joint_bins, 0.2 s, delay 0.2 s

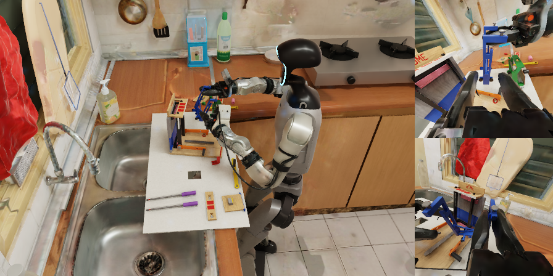R joints -11 -58 7 -32 49 18 -4, 346 -123 176, 89 46 6, 44 -88 18, 6. L joints -20 14 -17 -24 -5 28 -37, 314 -36 135, 51 -85 -7, -83 -47 -31, 35. Camera 143 1033 919, 12 -76 -64, -99 -16 0

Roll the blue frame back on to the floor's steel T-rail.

128 128 128 128 128 128 128 0 126 126 127 131 129 128 129 123
